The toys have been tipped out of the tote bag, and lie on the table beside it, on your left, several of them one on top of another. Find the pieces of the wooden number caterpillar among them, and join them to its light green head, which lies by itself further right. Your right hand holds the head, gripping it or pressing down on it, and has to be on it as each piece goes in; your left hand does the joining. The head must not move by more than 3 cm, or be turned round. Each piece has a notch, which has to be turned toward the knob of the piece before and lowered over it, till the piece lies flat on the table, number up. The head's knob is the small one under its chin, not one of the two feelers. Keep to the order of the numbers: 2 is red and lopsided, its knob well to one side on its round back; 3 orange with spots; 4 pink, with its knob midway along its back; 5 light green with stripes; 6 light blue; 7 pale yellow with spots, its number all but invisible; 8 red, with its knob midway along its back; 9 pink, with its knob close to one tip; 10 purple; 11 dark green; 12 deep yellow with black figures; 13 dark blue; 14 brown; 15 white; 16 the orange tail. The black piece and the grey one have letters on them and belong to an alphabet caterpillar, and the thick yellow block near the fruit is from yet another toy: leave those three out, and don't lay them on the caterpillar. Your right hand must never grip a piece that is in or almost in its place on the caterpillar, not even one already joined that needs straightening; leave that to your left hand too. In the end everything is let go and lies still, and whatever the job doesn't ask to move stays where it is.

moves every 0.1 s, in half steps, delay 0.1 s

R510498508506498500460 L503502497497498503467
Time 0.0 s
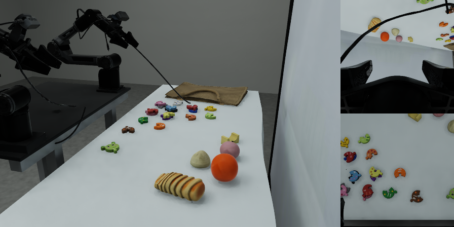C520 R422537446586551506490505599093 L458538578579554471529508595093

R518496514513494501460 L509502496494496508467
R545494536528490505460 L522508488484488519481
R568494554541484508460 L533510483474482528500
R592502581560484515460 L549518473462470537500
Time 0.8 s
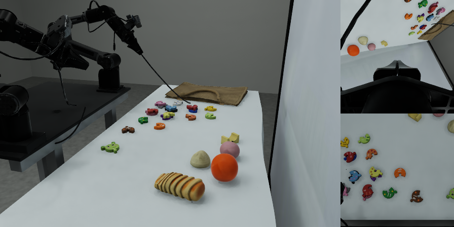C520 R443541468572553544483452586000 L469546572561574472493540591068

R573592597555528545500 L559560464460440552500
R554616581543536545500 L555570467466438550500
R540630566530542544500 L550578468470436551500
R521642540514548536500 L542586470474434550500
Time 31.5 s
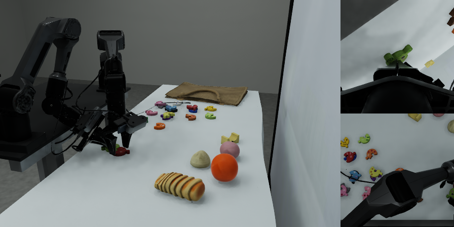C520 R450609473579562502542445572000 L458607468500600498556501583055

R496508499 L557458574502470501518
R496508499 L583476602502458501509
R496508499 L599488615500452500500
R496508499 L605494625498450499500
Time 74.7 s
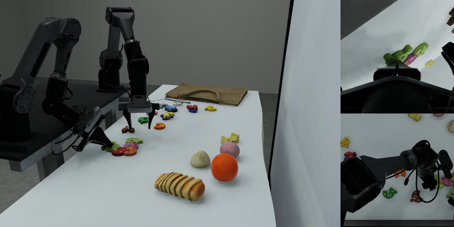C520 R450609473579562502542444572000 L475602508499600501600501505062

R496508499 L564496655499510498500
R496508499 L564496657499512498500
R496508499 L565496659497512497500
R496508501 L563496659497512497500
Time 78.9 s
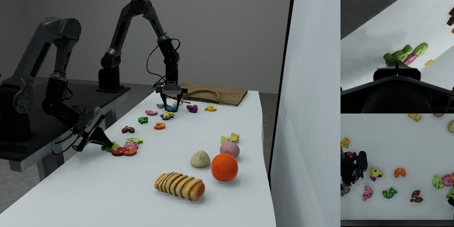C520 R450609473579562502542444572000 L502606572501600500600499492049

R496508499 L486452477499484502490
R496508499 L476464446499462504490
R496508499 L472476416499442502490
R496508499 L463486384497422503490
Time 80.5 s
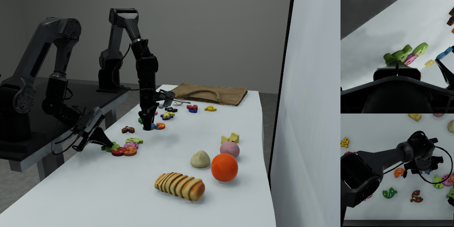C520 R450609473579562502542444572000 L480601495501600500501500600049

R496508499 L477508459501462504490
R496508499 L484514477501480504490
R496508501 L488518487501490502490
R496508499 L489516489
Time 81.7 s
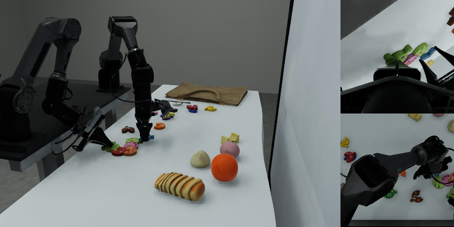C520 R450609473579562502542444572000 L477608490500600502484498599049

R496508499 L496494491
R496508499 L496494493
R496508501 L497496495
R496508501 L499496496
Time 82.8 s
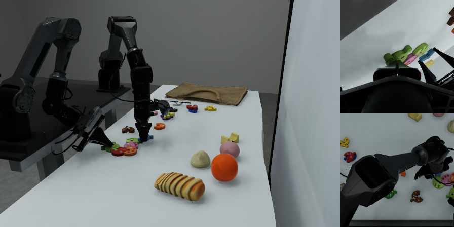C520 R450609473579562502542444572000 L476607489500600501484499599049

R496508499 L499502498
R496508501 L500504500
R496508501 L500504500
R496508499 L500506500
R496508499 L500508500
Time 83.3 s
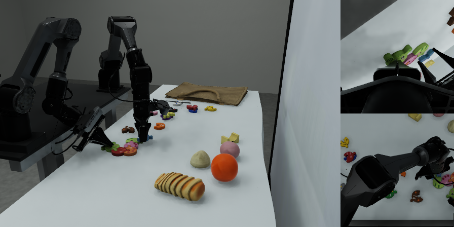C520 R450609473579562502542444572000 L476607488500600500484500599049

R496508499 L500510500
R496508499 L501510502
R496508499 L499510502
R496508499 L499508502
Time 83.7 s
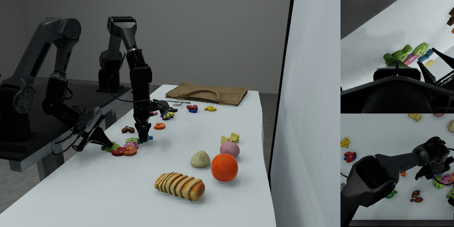C520 R450609473579562502542444572000 L476608488500600500484500599049

R496508501 L501510502
R496508501 L500510500
R496508499 L500508500
R496508499 L501504498
R496508499 L500504500
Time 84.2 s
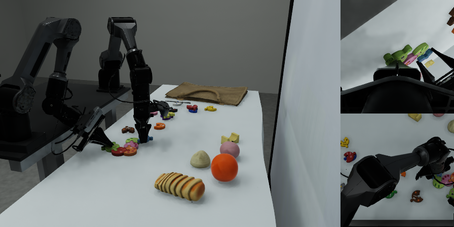C520 R450609473579562502542444572000 L476608487500600500484500599049

R496508499 L500506500
R496508499 L500506500
R496508499 L500506500
R496508499
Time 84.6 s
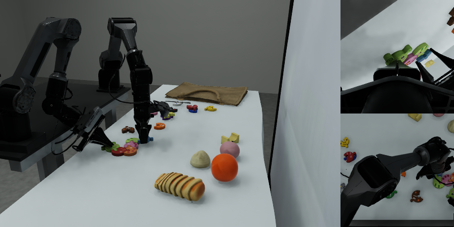C520 R450609473579562502542444572000 L476609487500600500484500599049

R496508499 L500502500
R496508499 L500502500
R496508499 L501504502
R496508499 L499504502
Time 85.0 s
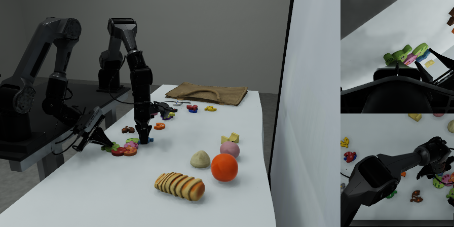C520 R450609473579562502542444572000 L476609486501600500484501599049

R496508501 L499504502
R496508501
R496508499
R496508499
R496508499
R496508499
R496508499
R496508499
R496508501
R496508501
R496508499
R496508499
R496508499 L500504500
R496508499 L500508500
R496508499 L500508500
R496508499 L500508500
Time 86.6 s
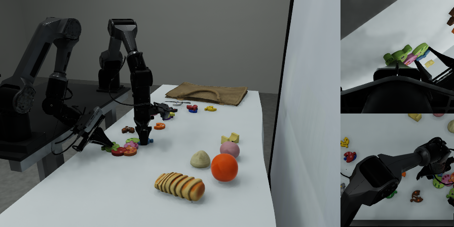C520 R450609473579562502542444572000 L476611487500600501484499599049

R496508499 L500504500500500500514
R496508499 L500502500500500500508
R496508501 L502502499498500501505
R496508499
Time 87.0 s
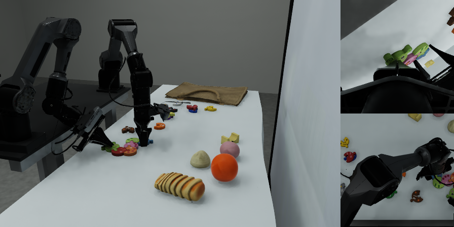C520 R450609473579562502542444572000 L476611487500600501484499599056

R496508499
R496508499
R496508499
R496508499 L501484502
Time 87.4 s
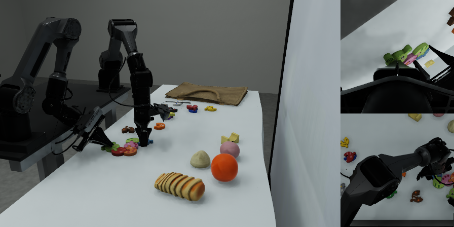C520 R450609473579562502542444572000 L476611487500600500484500599056

R496508499 L501468502
R496508501 L507456517502504499500
R496508501 L512448530502508499500
R496508499 L523454562502522499518
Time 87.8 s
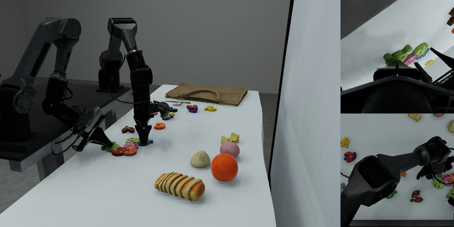C520 R450609473579562502542444572000 L476606487500600499485501599056

R496508499 L532462589501532498518
R496508499 L545478623501542498510
R496508499 L554488641499546496500
R496508499 L560494656499552496500
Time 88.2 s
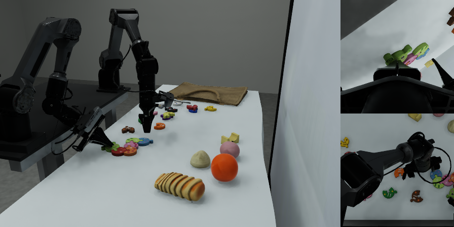C520 R450609473579562502542444572000 L483603510499600502508499600074

R496508499 L561496662499552496500
R496508499 L557494653499554496500
R496508499 L554494643498554494500
R496508501 L546494618498548494500
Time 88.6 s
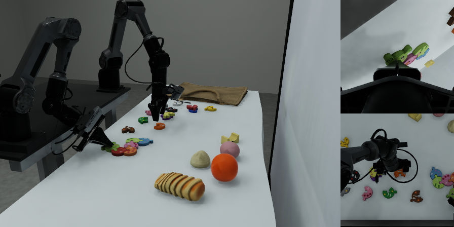C520 R450609473579562502542444572000 L490602534498600501531500595074

R496508501 L538492597499542496500
R496508499 L528492567501532496500
R496508499 L520490544501524496500
R496508499 L514502523499514496500
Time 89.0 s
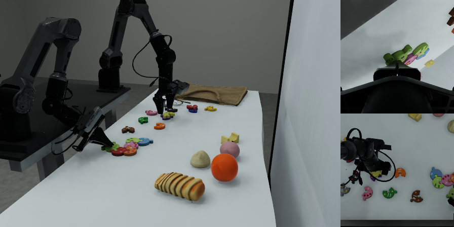C520 R450609473579562502542444572000 L495602547499600501549500587074

R496508499 L513512511499508498500
R496508499 L512514505
R496508499 L509514504
R496508499 L509508502
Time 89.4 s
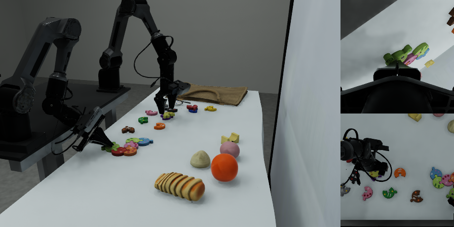C520 R450609473579562502542444572000 L496604548499600500551500586074

R496508499 L508504500
R496508501 L508500500
R496508501 L508500500
R496508499 L508498498
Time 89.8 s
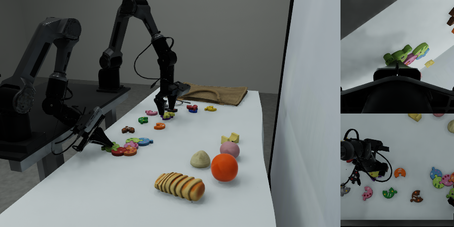C520 R450609473579562502542444572000 L496604548499600500551500586074

R496508499 L506498498
R496508499
R496508499
R496508499
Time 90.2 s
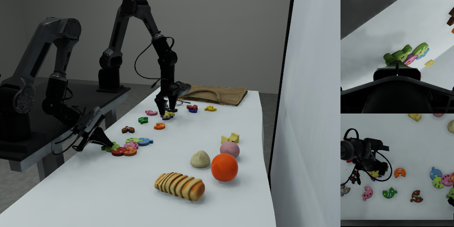C520 R450609473579562502542444572000 L497605548499600500551500586074

R496508499
R496508499
R496508499
R496508501
R496508501 L502506499
R496508499 L504514499
R496508499 L504520499
R496508499 L502524499
R496508499 L500518500
R496508499 L500514500
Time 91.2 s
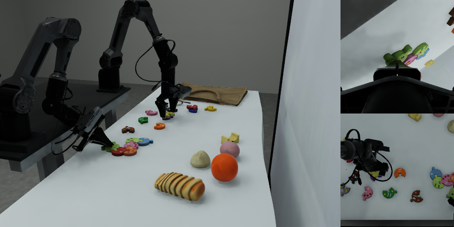C520 R450609473579562502542444572000 L498608548500600500551500586074

R496508499 L498508501500500500460
R496508499 L498504501500500500460
R496508499 L496502501500500500460
R496508501 L496502501500500500460
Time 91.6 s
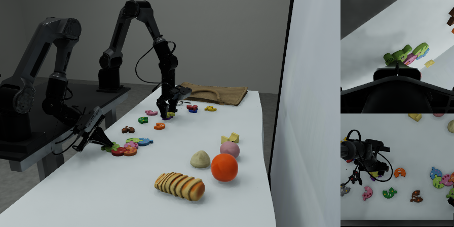C520 R450609473579562502542444572000 L498608547500600500551500586061

R496508501 L496502501500500500460
R496508499 L495484503
R496508499 L493466504501498502490
R496508499 L491464496502510501490
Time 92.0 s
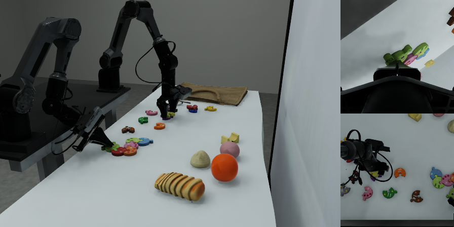C520 R450609473579562502542444572000 L499607547501600499551500586061

R496508499 L486470487503520503490
R496508499 L483482465503550503490
R496508499 L483488444502576501490
R496508501 L479490421502600499490
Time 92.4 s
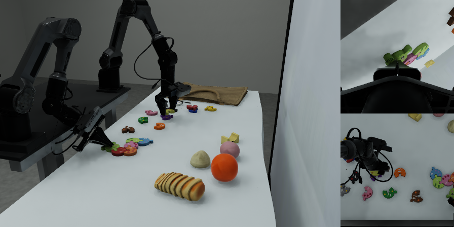C520 R450609473579562502542444572000 L497604543501600500568500573061

R496508499 L473494406502612501490
R496508499 L469498399502620501490
R496508499 L469498397504622501490
R496508501 L466496395504622501490
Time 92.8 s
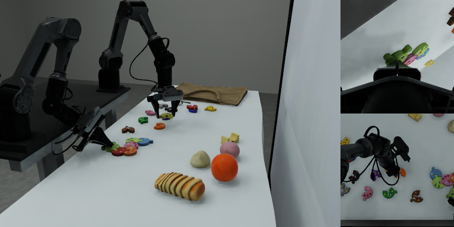C520 R450609473579562502542444572000 L494604524501600499600499507061

R496508501 L466496395504622501490
R496508499 L467494397504622501490
R496508499 L467492397504622501490
R496508499 L466492403506622500490
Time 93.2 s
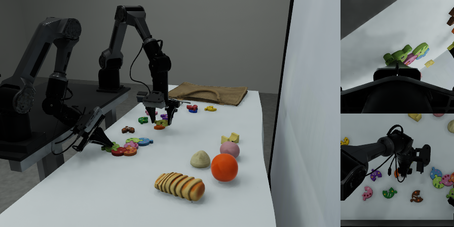C520 R450609473579562502542444572000 L490603508502600498586498449061

R496508499 L466492412506620500490
R496508499 L471494429506606500490
R496508499 L475494443504592501490
R496508499 L480496462505564503490
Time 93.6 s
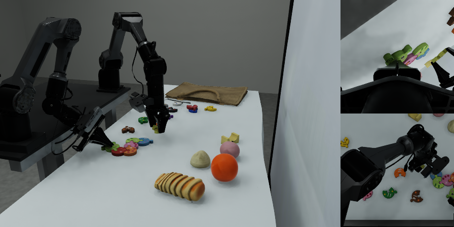C520 R450609473579562502542444572000 L487603493501600498535498406061

R496508499 L483496475505544503490
R496508499 L484504488505522503490
R496508501 L486514493503510503490
R496508501 L486518493
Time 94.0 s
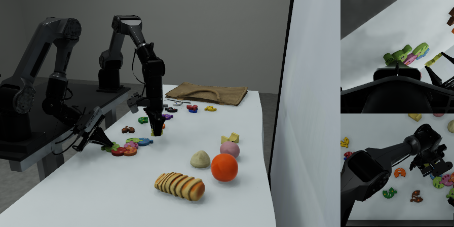C520 R450609473579562502542444572000 L486604490501600499522499403061

R496508499 L489520490
R496508499 L491514488
R496508499 L491510488
R496508499 L492504492
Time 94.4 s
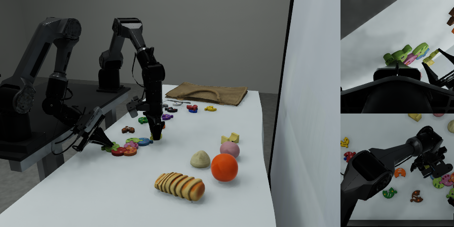C520 R450609473579562502542444572000 L485607490500600501522501402061

R496508499 L492500492
R496508499 L492498492
R496508499 L492498494
R496508499 L492498494
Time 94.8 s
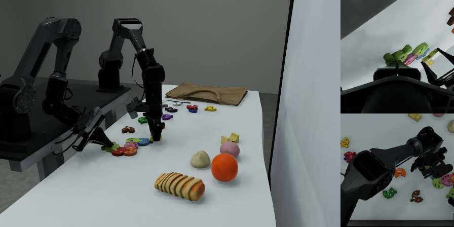C520 R450609473579562502542444572000 L485607490500600501522501402061

R496508499 L492496494
R496508501 L492496494
R496508501 L495498495
R496508499 L497498497
R496508499
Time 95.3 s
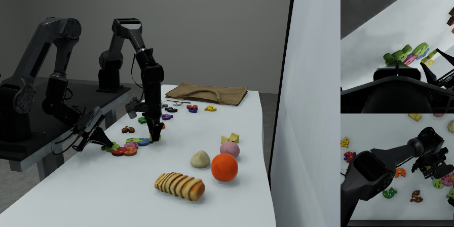C520 R450609473579562502542444572000 L484607489500600500521500402061

R496508499
R496508499
R496508499
R496508499 L496500499
R496508501 L491500498499498498490
R496508501 L493504498
R496508499 L496506499
R496508499 L499508504
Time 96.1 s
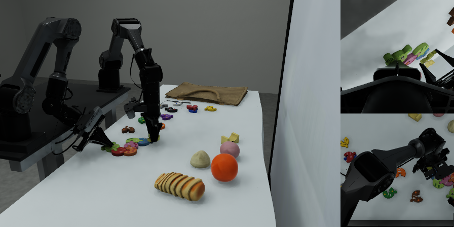C520 R450609473579562502542444572000 L483607488500600499522499402061

R496508499 L500508508
R496508499 L498510509
R496508499 L498512509
R496508499 L499514511
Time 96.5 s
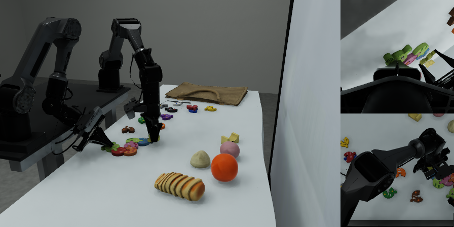C520 R450609473579562502542444572000 L483607488500600498522498402061

R496508499 L497514511
R496508501 L499512511
R496508501 L499510511
R496508501 L498510509
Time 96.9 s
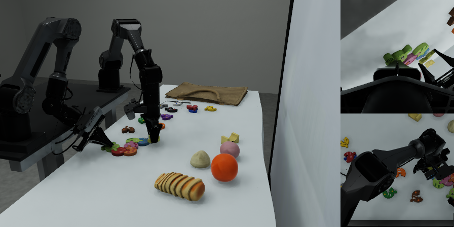C520 R450609473579562502542444572000 L483608488500600498522498402061

R496508499 L498510509
R496508499 L500508508
R494508500 L502506506
R496508499 L501506504
R496508499 L502506501
